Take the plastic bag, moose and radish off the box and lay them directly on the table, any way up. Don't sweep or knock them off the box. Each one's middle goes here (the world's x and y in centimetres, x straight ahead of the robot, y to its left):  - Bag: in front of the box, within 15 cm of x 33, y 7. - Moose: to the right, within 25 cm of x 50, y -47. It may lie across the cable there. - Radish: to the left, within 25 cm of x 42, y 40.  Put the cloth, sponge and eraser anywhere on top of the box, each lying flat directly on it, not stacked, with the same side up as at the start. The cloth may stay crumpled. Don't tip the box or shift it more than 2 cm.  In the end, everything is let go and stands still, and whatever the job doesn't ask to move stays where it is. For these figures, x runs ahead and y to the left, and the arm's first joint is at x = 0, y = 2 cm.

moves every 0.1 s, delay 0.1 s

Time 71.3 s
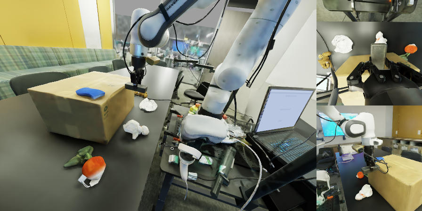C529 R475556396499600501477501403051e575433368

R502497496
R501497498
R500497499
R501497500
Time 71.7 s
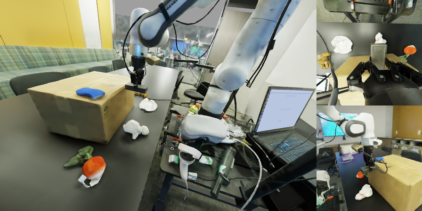C529 R475556395500600501478501402051e575433368

R501498500
R501498500
hold
hold
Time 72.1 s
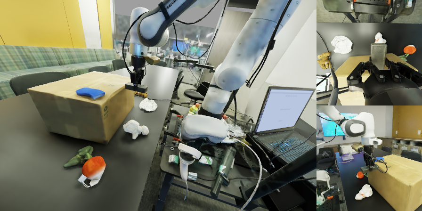C529 R475556395500600500477500403051e575433368

hold
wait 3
R484488498500498500490
R467476495500496500490
R454470495500495500490
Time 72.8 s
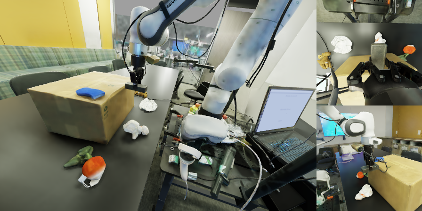C529 R474554395499600500478500403051e575433368

R447472496500495499490
R449481498500496498490
R448491500500496498490
R446497501500496497490
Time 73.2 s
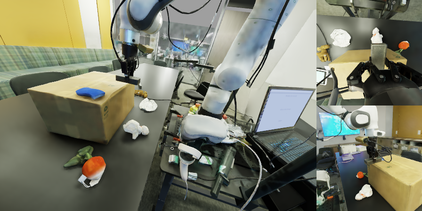C529 R462544392498600499482499402051e571433369

R447500502501496497490
R445504501501497498490
R442508501502497498490
R445511501502498498490
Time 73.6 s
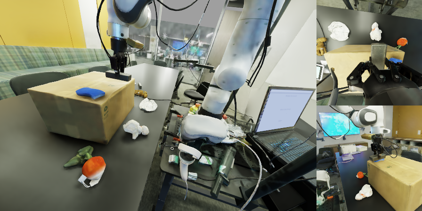C529 R449541391498600498487498401051e562435374

R446520501502499498490
R448529501502499498490
R453533502502499498490
R463539502502500498490
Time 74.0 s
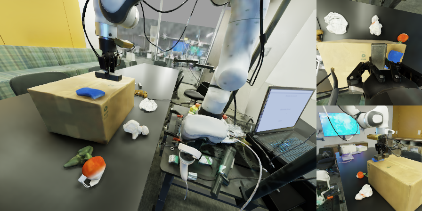C529 R437544390498600498490498401051e551440378

R472543503
R480540504503502499490
R485535504503502500490
R487526504503502501521
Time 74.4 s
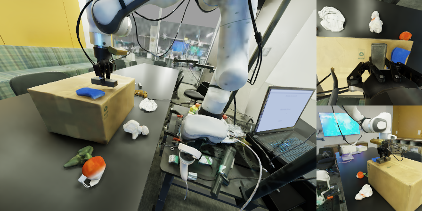C529 R432553390501600497491497400051e542444381

R488518504503501501521
R489512505504501501521
R490510505504501501513
R490500504504501501500
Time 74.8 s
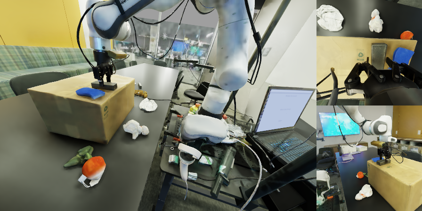C529 R431557390501600497491497401070e541445382

R491490504504501501500
R500473512504501501513
R512458519504501500513
R524463529503501499510
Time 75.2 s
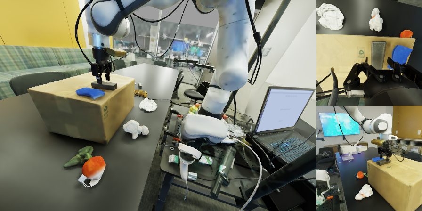C529 R430552390499600497490497400079e542445382

R532474535
R536489535
R539506535
R540515534
